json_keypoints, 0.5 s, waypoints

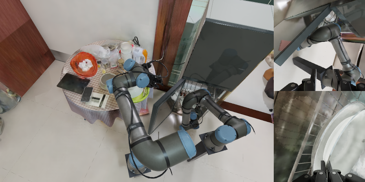R 512 -510 54, 60 -40 -69, 75 -3 66, 4. L 392 53 901, -10 -67 -73, -12 -72 68, 32. Camera -169 366 1786, 53 -14 -84, -25 -97 1
{"right": {"points": [439.8, -462.5, 137.1, 503.1, -509.7, 45.9, 521.2, -510.3, 62.0]}, "left": {"points": [403.8, 134.4, 989.3, 388.8, 34.6, 919.3, 395.4, 72.4, 883.6]}}

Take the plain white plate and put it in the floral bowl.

{"right": {"points": [441.8, -462.7, 137.9, 506.0, -509.8, 47.5, 522.3, -510.3, 62.0]}, "left": {"points": [403.8, 134.4, 989.4, 388.9, 34.8, 919.2, 395.3, 72.2, 883.8]}}
